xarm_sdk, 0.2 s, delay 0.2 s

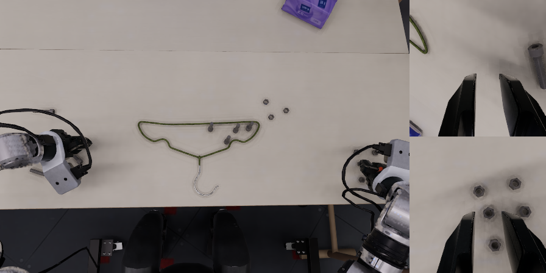R 325 -364 44, 58 -3 -82, -7 -100 -1, 25. L 266 279 49, 29 -31 -91, -47 78 -42, 21. Camera 151 24 719, 26 -1 -97, 15 -99 5
right.set_servo_cartesian([325.2, -364.3, 44.3, -179.3, -35.2, -4.5])
right.set_gripper_position(253)
left.set_servo_cartesian([266.3, 279.0, 48.7, -155.2, 4.6, -146.6])
left.set_gripper_position(220)

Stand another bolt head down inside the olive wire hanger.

right.set_servo_cartesian([325.3, -364.1, 44.3, -179.3, -35.2, -4.5])
right.set_gripper_position(258)
left.set_servo_cartesian([253.4, 331.5, 51.9, -166.6, 14.8, -160.6])
left.set_gripper_position(222)
